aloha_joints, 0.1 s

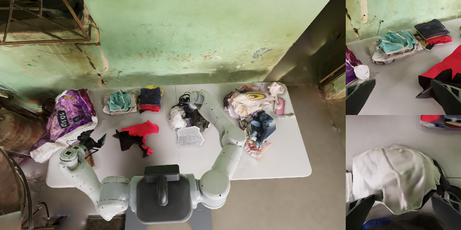R joints -24 -56 13 -63 8 19 67, 510 -134 84, 2 34 -94, 100 3 4, 79. L joints 102 -73 -140 -114 19 37 -83, 349 405 191, 73 -31 -61, -39 -92 -1, 80. Camera -2 -40 1321, 37 -1 -93, -4 -100 -1
[1.787, -1.268, -2.443, -1.985, 0.326, 0.650, -1.455, 1.00, -0.424, -0.972, 0.234, -1.098, 0.131, 0.330, 1.164, 0.99]

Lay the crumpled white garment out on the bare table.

[1.787, -1.268, -2.443, -1.985, 0.326, 0.650, -1.455, 1.00, -0.412, -0.970, 0.236, -1.106, 0.132, 0.341, 1.178, 1.00]
